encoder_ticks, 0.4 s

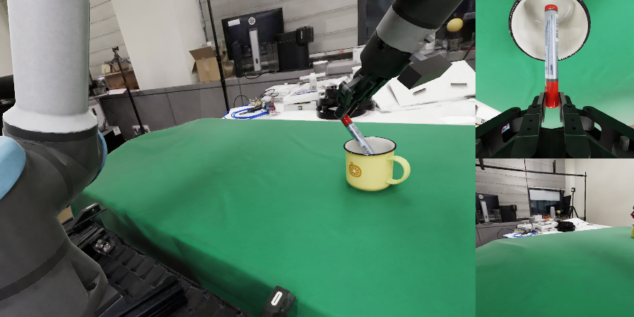R joints -231 -67 97 -99 -57 54, 538 -234 157, 22 58 -79, -93 36 1, 16. Camera -12 -392 314, 70 60 -39, 59 -79 -17
-575,1289,3153,923,1394,2668,16

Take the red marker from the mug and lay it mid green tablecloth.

-541,1244,3150,900,1342,2728,0
